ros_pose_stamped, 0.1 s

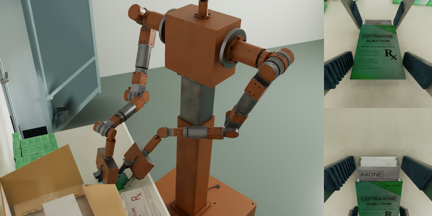R 507 -121 26, 20 -8 -98, -36 -93 0, 78. L 419 -87 30, 66 -25 -71, -36 -93 0, 83. Base. Camera 1227 918 1303, -60 -56 -56, -68 73 0
right_pose: {position: {x: 0.5075, y: -0.1211, z: 0.0263}, orientation: {x: 0.977, y: -0.184, z: 0.106, w: 0.022}}
right_gripper: {position: 0.0783}
left_pose: {position: {x: 0.4186, y: -0.0872, z: 0.0297}, orientation: {x: 0.908, y: -0.172, z: 0.377, w: 0.069}}
left_gripper: {position: 0.0835}
base: {forward: 0.0000, left: 0.0000, turn_left: 0.000}

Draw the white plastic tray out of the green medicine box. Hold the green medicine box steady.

right_pose: {position: {x: 0.5072, y: -0.1209, z: 0.0225}, orientation: {x: 0.977, y: -0.184, z: 0.106, w: 0.021}}
left_pose: {position: {x: 0.4199, y: -0.0868, z: 0.0256}, orientation: {x: 0.908, y: -0.172, z: 0.377, w: 0.068}}
left_gripper: {position: 0.0822}
